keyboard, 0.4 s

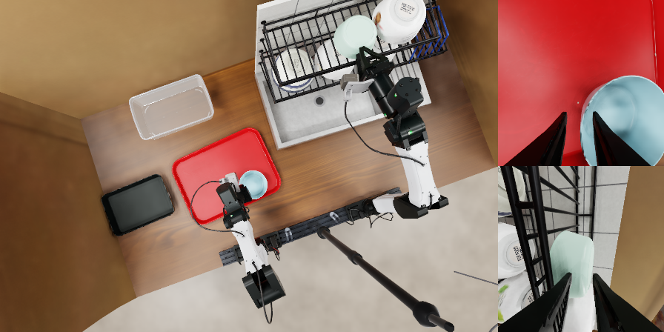R 309 824 351, -38 20 90, -4 -98 21, 27. L -50 1254 -28, 4 90 44, 93 -20 31, 31. Camera 1306, -1 100 5, 100 1 0

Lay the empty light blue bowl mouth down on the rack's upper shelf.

L> d1 s1
